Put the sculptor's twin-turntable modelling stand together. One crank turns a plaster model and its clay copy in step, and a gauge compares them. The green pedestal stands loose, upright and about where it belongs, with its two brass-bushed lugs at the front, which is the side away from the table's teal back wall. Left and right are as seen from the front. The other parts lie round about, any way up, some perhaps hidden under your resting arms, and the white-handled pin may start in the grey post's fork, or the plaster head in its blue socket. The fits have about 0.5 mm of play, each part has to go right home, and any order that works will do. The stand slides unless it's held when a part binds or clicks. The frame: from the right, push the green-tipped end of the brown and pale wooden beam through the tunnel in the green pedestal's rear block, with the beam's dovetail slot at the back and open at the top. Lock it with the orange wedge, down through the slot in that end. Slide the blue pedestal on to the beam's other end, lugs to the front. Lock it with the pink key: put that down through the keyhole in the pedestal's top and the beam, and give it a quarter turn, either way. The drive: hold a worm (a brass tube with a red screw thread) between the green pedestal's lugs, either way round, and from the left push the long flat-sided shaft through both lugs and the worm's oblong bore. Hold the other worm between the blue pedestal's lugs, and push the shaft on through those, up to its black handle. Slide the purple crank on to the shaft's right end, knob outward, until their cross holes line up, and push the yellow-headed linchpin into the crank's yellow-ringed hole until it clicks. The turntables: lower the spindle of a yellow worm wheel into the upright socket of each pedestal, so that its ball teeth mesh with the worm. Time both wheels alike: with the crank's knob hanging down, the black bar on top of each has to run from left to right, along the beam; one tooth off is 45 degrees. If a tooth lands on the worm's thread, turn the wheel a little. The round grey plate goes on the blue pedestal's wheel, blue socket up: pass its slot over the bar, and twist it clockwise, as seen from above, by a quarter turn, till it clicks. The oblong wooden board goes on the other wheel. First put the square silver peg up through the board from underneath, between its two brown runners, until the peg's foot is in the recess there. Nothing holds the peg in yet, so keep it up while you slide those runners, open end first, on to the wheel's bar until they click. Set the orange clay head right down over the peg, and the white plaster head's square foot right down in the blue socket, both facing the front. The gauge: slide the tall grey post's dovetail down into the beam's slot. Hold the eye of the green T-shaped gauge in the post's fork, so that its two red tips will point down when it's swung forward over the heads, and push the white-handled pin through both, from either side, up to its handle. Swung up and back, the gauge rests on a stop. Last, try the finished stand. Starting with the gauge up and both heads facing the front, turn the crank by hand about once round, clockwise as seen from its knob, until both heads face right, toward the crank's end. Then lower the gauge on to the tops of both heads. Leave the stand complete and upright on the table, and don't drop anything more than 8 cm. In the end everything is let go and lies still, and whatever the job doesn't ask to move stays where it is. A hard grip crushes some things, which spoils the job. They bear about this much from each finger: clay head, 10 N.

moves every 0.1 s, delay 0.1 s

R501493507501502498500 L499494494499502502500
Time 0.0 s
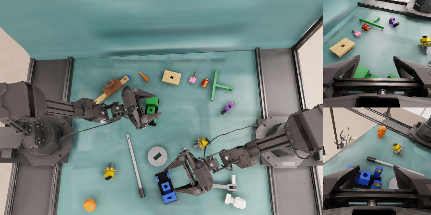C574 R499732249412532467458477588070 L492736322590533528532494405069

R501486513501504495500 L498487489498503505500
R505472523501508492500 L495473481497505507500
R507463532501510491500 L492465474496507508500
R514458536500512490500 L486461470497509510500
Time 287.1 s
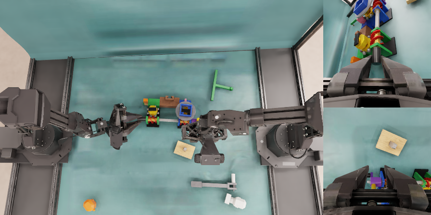C574 R527738286493599486400494504031 L475748310588537528496566425017

R471519483471523501500
R473522490479517503500
R478521495485514504500
R487512498491509503500
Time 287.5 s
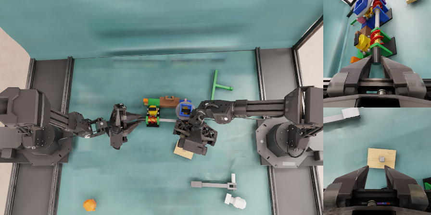C574 R519745281487590458405500531031 L475748310589537528496566425017

R493504499496505501500
R496500499
R497499499
R497499499
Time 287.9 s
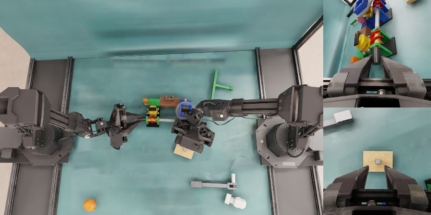C574 R518748281483587454407501536031 L475748310589537528496566425017

R496498500
R498499499
R498499499
R498499500
hold
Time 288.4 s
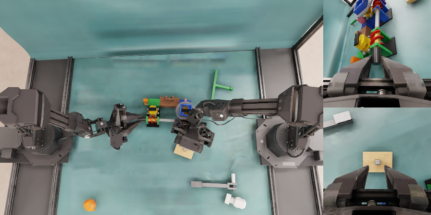C574 R517748281483587454407501536031 L475748310588537528496566425017

R498499500
R498499500
R499499500
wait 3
R499508497
R498515495500499501500
R497519494
R499520492
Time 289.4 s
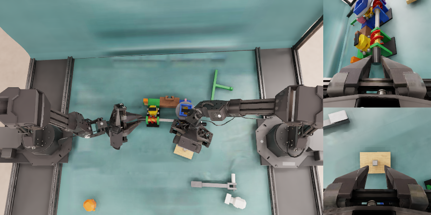C574 R516750281482587454407500537031 L475748310588537528496566425017

R502514493500499499491
R504507495500499499491
R505503496500498499494
R505503497
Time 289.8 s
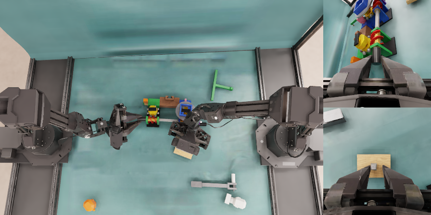C574 R514754279481587454407500537023 L475748310588537528496566425017

R505503497
R504502497
R504502497
R503501498
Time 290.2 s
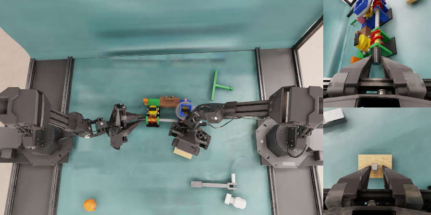C574 R515754279482587454407500537022 L475748310588537528496566425017

R502501499
R501500500500500500479
R501500500500500500479
R500500500500500500490
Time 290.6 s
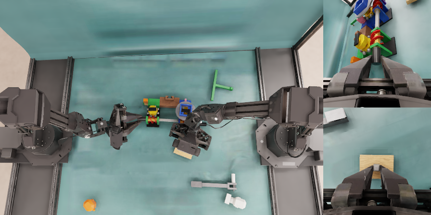C574 R516754278483587454407501536011 L475748310588537528496566425017

R500500500500500500490
R500500500500500500490
R500496500
R500491500
R500486500
R498480501
R496473501
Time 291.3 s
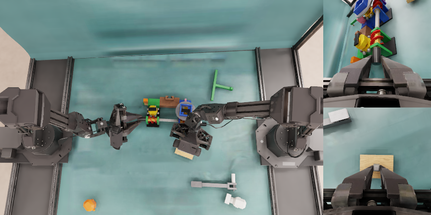C574 R517753278485587453406502535011 L475748310588537528496566425017

R494468501
R493475501500501503490
R493484501500501503490
R493490502501501503490
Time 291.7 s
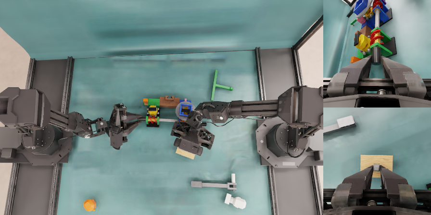C574 R518747278485587453406503535011 L475748310588537528496566425017

R493491502501501503490
R492491502500501503490
R492491502500501503490
R494493501
